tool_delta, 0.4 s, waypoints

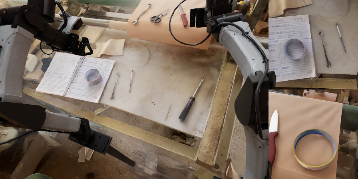R 211 457 615, 12 47 88, 99 0 -13, 98. L -309 403 471, 16 90 41, 92 1 -38, 98. Camera 700, -18 83 53, 98 21 0

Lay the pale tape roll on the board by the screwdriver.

R505497503499502499500
